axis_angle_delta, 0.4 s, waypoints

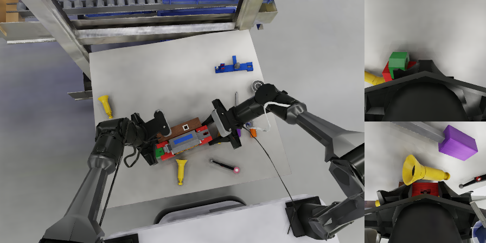R 308 -37 22, -14 70 -70, -98 -19 1, 50. L 315 140 26, 3 -30 -95, 98 21 -3, 0. Camera 161 84 750, 27 -6 -96, -19 -98 1

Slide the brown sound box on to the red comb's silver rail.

right position: -0.2 0.2 -0.1; rotation: 0.45 -0.18 0.87 0.2; gripper: 0.8
left position: -0.1 0.1 -0.3; rotation: -0.94 0.34 0.08 11.8
